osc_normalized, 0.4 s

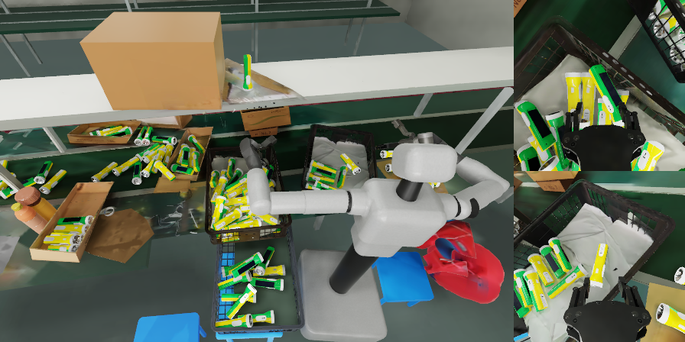R 536 -133 219, 52 53 -67, 56 -80 -21, 50. L 398 519 172, 44 -25 -86, -64 -76 -11, 63. Camera -573 515 1195, 67 3 -74, 5 -100 1

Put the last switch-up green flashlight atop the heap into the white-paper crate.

[0.000, 0.000, 0.000, 0.000, 0.000, 0.000, -0.40, -0.103, 0.324, -0.129, 0.108, 0.035, -0.056, -0.78]
